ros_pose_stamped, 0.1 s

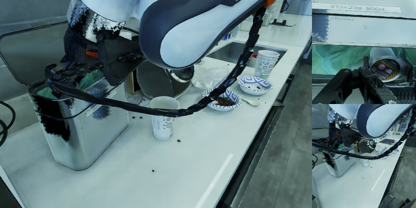R 517 573 203, 43 40 -81, -67 74 1, 50. Camera 86 569 408, 74 -39 -54, -46 -89 1
pose: {position: {x: 0.5174, y: 0.5727, z: 0.2031}, orientation: {x: -0.340, y: 0.888, z: 0.113, w: 0.288}}
gripper: {position: 0.0502}

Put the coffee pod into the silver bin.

pose: {position: {x: 0.5159, y: 0.5692, z: 0.2056}, orientation: {x: -0.339, y: 0.889, z: 0.109, w: 0.289}}
gripper: {position: 0.0104}
